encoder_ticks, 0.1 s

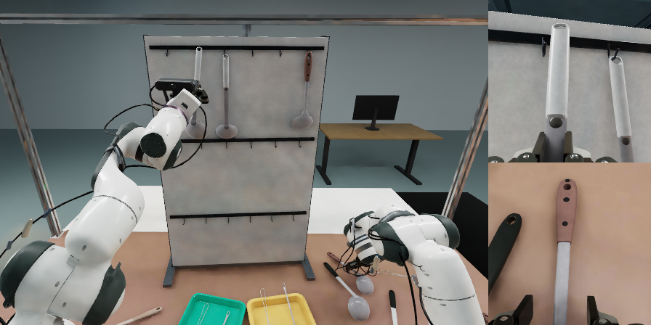R joints 19 34 -19 -115 80 161 -91, 667 -528 48, 44 20 -87, 39 -92 -1, 51. L joints 65 -36 -70 -90 -8 186 -26, 590 182 929, 94 -17 29, -17 -99 -2, 19. Camera -394 -2 1057, 92 1 -38, 2 -100 0
2267,2432,1833,735,2957,3879,1014,51,2787,1644,1257,1028,1959,4168,1755,19

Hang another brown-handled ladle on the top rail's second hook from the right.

2262,2449,1840,752,2970,3882,1003,51,2787,1644,1257,1028,1957,4168,1755,0
